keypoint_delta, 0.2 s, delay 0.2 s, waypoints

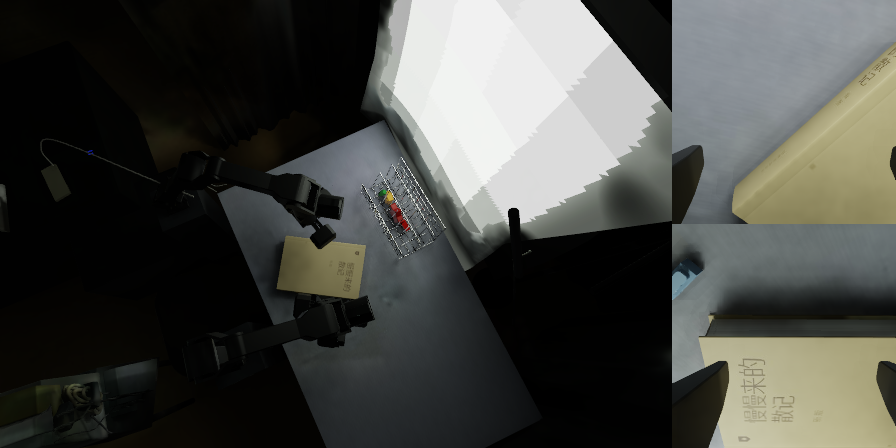R -14 1099 82, 4 95 30, -99 0 13, 69. L -81 1109 300, 6 99 -9, 62 -11 -78, 85. Camera 1193, -1 96 27, 100 1 0

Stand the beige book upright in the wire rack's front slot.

R500500499496500503505500500 L510501504472491464545505509
